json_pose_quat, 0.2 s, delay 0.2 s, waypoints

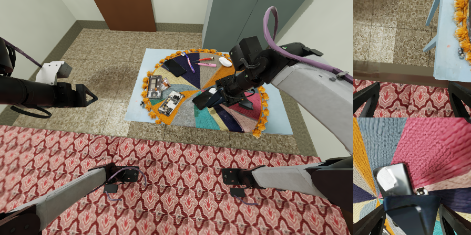R 354 -189 61, 26 9 -96, -88 -40 -27, 66. L 272 356 163, 44 -1 -90, 3 -100 2, 86. Camera 88 7 459, 36 3 -93, 2 -100 -2
{"right": {"position": [0.354, -0.189, 0.061], "rotation": [0.111, -0.831, 0.539, -0.083], "gripper": 0.066}, "left": {"position": [0.272, 0.356, 0.163], "rotation": [0.008, 0.974, 0.017, 0.226], "gripper": 0.086}}

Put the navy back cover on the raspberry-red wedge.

{"right": {"position": [0.348, -0.190, 0.072], "rotation": [0.117, -0.830, 0.538, -0.088], "gripper": 0.062}, "left": {"rotation": [0.012, 0.974, 0.012, 0.228]}}
